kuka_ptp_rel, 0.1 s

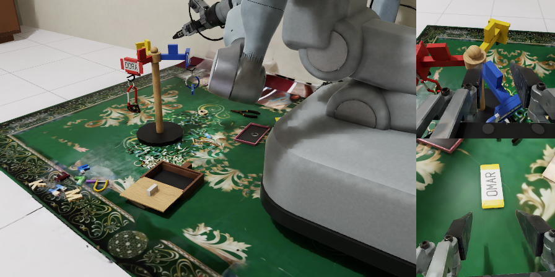R joints -76 19 -41 74 46 41 0, 154 -398 54, 56 43 -71, 61 -79 0, 52. L joints 53 -75 27 -117 -44 28 -75, 467 1 373, 88 3 -47, 3 -100 0, 32. Camera -365 993 696, 51 -71 -48, -81 -58 -1

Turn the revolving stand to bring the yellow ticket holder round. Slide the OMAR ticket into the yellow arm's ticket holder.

R: PTP_REL {A1 0.75, A2 1.23, A3 0.32, A4 -1.07, A5 -0.02, A6 -0.66, A7 -0.66}
R: GRIP(51.8)
L: PTP_REL {A1 -0.23, A2 0.48, A3 0.00, A4 1.50, A5 0.18, A6 -1.48, A7 1.36}
L: GRIP(32.4)
